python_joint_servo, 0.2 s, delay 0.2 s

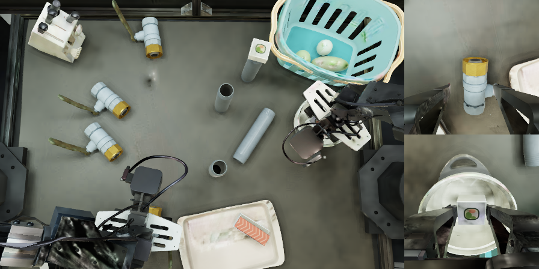R joints -36 -9 50 -3 46 -74, 151 -278 41, 3 2 -100, 75 66 4, 36. L joints -14 13 19 6 61 -95, -69 100 61, 7 0 -100, -16 -99 -1, 54. Camera 15 -5 734, 15 -2 -99, 1 -100 2
right.servo_j([-0.629, -0.152, 0.878, -0.061, 0.807, -1.294])
right.gripper.move(0.036)
left.servo_j([-0.244, 0.223, 0.329, 0.103, 1.063, -1.657])
left.gripper.move(0.054)

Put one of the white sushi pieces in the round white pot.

right.servo_j([-0.640, -0.111, 0.896, -0.062, 0.771, -1.293])
right.gripper.move(0.000)
left.gripper.move(0.053)
